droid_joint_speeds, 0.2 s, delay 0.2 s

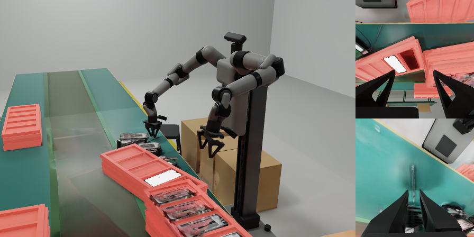R joints -36 51 -51 -94 -123 -69 0, 382 -264 32, -1 0 -100, -49 87 1, 25. L joints -50 92 -48 -99 -97 -59 8, 368 467 249, 25 0 -97, 2 100 1, 89. Camera 929 1630 860, -33 -88 -34, -94 35 0

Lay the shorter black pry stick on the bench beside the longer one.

[-0.17, -0.06, -0.27, 0.21, 0.08, 0.18, 0.02, 0.71, 0.00, 0.00, 0.00, 0.00, 0.00, 0.00, 0.00, 0.01]
